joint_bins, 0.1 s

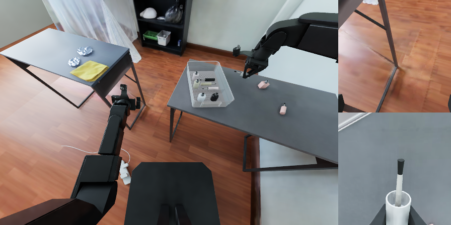R joints -85 45 100 -61 -80 47 70, 631 -340 87, -1 1 -100, 90 -44 -2, 18. L joints 6 -8 -1 86 1 1 -34, 610 259 -72, 85 7 -52, 1 -99 -13, 99. Torso joints 120. Base. Camera 218 25 439, 50 0 -87, 0 -100 1

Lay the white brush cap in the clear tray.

128 120 128 135 132 139 125 30 128 128 128 128 128 128 128 252 128 128 128 128
